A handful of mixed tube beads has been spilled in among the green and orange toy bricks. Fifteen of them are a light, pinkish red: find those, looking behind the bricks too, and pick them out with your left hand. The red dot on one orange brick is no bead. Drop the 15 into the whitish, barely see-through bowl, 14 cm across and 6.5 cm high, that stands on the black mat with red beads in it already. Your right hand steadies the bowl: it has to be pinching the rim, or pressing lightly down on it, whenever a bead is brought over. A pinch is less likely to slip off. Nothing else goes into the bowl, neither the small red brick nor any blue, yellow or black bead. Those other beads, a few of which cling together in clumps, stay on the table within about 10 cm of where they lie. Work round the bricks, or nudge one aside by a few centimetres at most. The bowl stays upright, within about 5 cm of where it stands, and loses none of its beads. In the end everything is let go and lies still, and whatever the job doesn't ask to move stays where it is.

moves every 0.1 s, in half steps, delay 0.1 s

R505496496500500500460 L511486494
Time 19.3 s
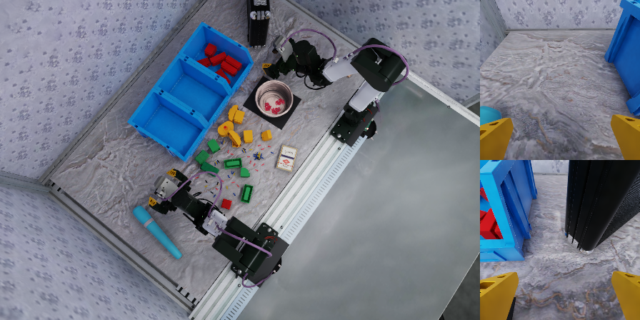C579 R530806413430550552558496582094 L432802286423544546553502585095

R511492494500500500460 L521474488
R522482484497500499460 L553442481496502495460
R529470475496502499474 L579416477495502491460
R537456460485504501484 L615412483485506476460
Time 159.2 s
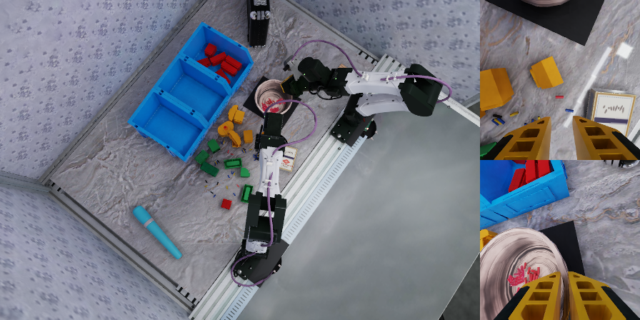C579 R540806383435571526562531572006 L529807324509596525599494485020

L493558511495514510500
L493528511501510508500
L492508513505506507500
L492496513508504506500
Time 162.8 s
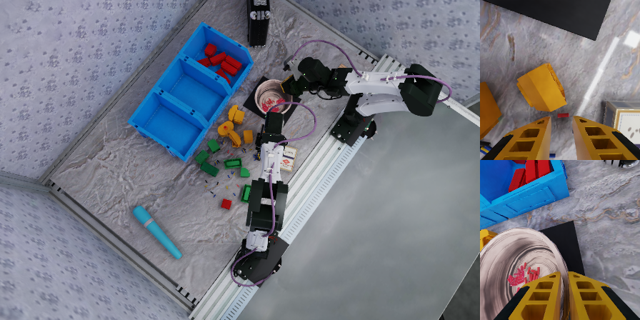C579 R540806383435571526562531572006 L528817326506598521597499478020

L501524502494498500500
L501524502493498498500
L501518502494498500500
L500506506
L499502504
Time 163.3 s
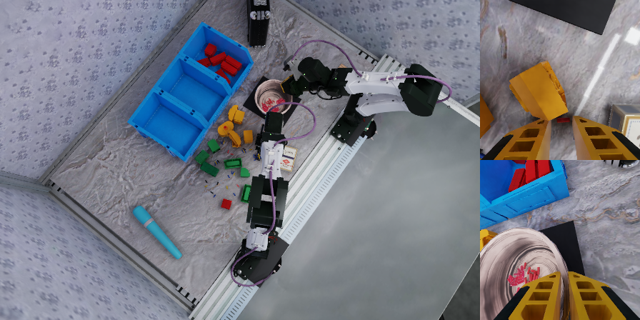C579 R540806383435571526562531572006 L528820326505598518598499478020

hold
hold
hold
L500502500500500500480
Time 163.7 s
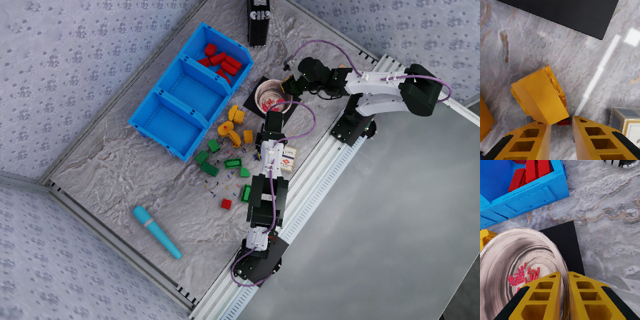C579 R540806383435571526562531572006 L529820327505598518598499479020

L500502500500500500480
L499502498500500500491
L499502498499500498491
L499502498499500498491
L498472494508500497491
L497442492516500497491
L498400513528498496491
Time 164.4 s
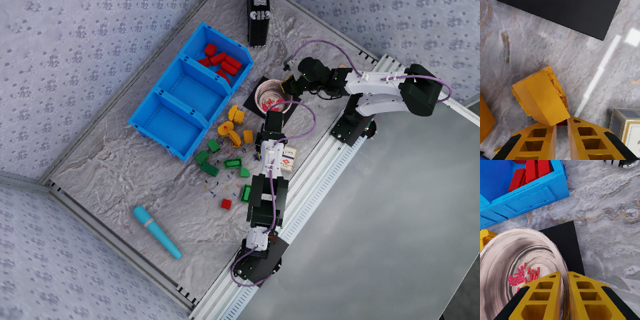C579 R540806383435571526562531572006 L528820326505598518598499479010

L499362539542498494491
L499384539536498494491
L499420528524498496491
L501454515514500497491
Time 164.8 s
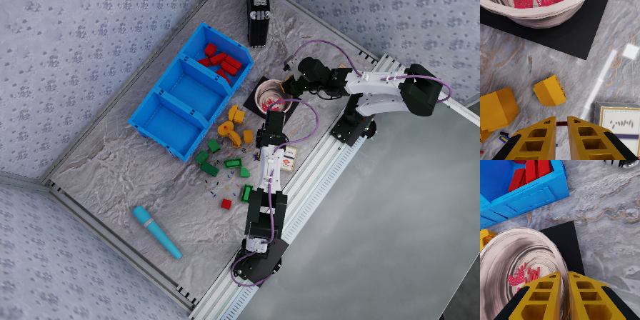C579 R540806383435571526562531572006 L529807330507595531598500479010

L499466509510500499491
L498466507510500499491
L498466507510500499491
L500466506510500499491
L500470506508500499491
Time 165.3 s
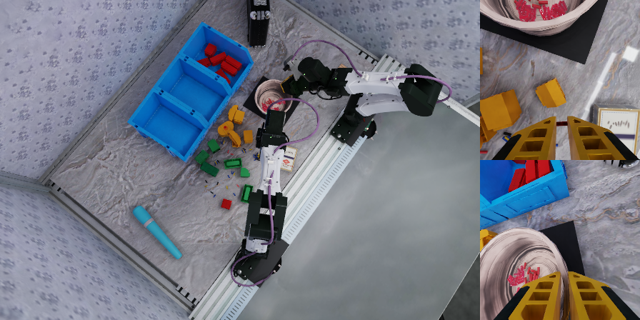C579 R540806383435571526562531572006 L529805330507594533598500479010

L499482504
L499494503
hold
hold
